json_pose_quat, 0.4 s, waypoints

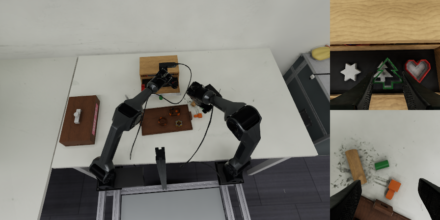R 331 -198 102, 21 -34 -92, -86 -52 0, 79. L 510 7 92, 53 0 -85, -1 -100 0, 39. Camera -171 18 954, 49 -1 -87, -5 -100 -1
{"right": {"position": [0.331, -0.198, 0.102], "rotation": [0.099, 0.853, -0.481, 0.178], "gripper": 0.079}, "left": {"position": [0.510, 0.007, 0.092], "rotation": [0.000, 0.961, -0.004, 0.277], "gripper": 0.039}}

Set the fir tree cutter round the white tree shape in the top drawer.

{"right": {"position": [0.331, -0.199, 0.102]}, "left": {"position": [0.510, 0.009, 0.089], "rotation": [-0.003, 0.961, -0.002, 0.277], "gripper": 0.029}}
